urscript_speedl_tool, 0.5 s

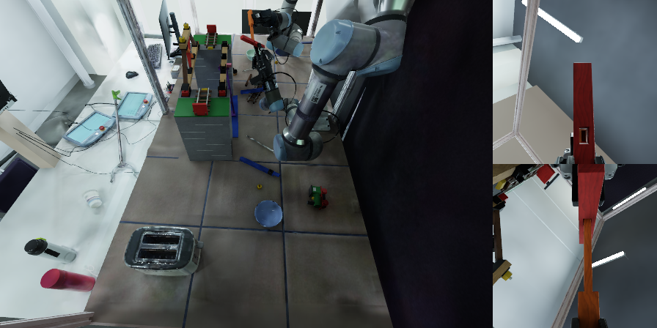R 32 442 1171, -65 -30 -70, 68 -65 -34, 20. L 61 528 1069, -34 -70 63, 69 -64 -34, 20. Camera 1019, 1 82 57, 100 -1 0

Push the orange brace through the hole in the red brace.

speedl(in_tool([0.013, 0.001, 0.005, 0.00, 0.00, 0.00]), a=5) # right
rq_move(254) # right
speedl(in_tool([0.000, 0.000, 0.000, 0.00, 0.00, 0.00]), a=5) # left
rq_move(255) # left
